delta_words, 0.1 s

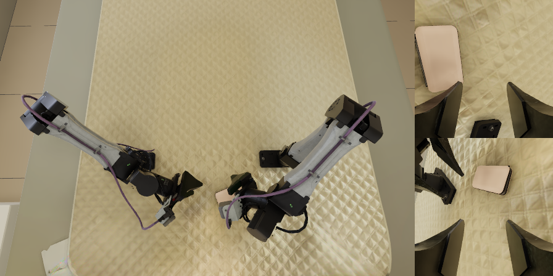R -44 742 15, 85 40 -34, -52 72 -46, 55. L 98 751 28, -65 73 22, -29 -50 82, 59. Camera 852, 0 97 26, 100 0 0

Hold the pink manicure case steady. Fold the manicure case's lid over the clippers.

R left 1 down 1 near 1 tipaway 0 open 1 L left 8 up 19 near 21 tipnear 5 tipleft 2 open 1
